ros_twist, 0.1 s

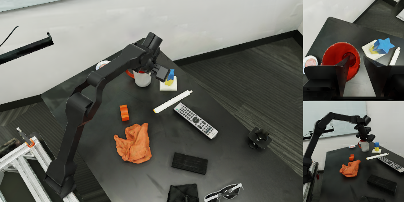R 539 145 101, 45 25 -86, 34 -94 -9, 34. Camera 78 -380 936, 36 40 -84, 75 -67 0

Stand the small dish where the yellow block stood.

twist: {linear: {x: -0.008, y: -0.002, z: 0.021}, angular: {x: 0.00, y: 0.00, z: 0.00}}
gripper: {position: 0.034}
